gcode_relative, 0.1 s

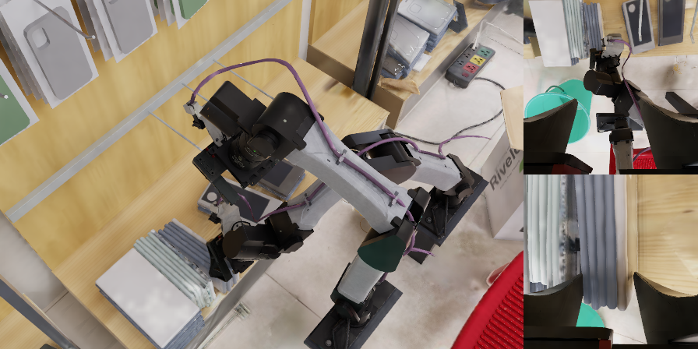R 310 282 84, 68 29 -67, 5 -93 -36, 65. L 271 235 439, 46 1 -89, 0 -100 -1, 87. Camera -104 596 1274, 36 -40 -84, -75 -67 0

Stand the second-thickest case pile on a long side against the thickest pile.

T1 G91 G1 X-10.4 Y-3.9 Z8.3 A-0.2 B-0.6 C1.0 S64.5
